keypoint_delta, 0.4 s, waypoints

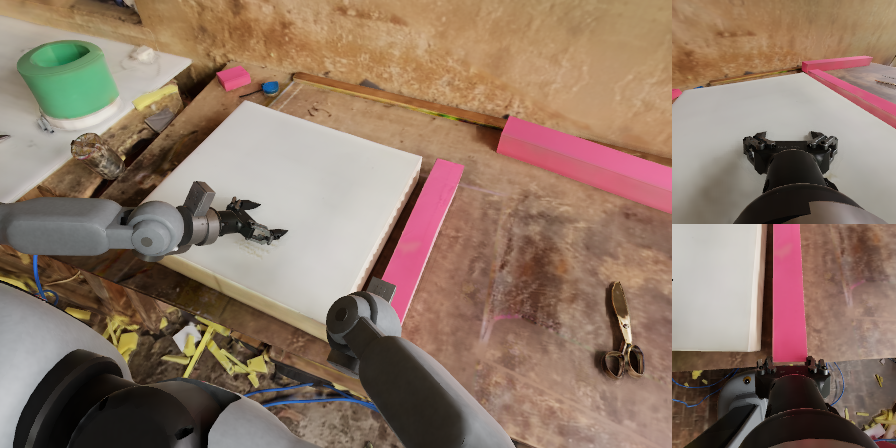R 62 824 316, 10 97 24, 91 0 -42, 67. L -143 794 633, 61 58 54, 67 -1 -74, 102. Camera 883, 0 79 61, 100 0 0

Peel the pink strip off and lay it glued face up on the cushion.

R519495491507491497433505531 L490479496494510496494509496
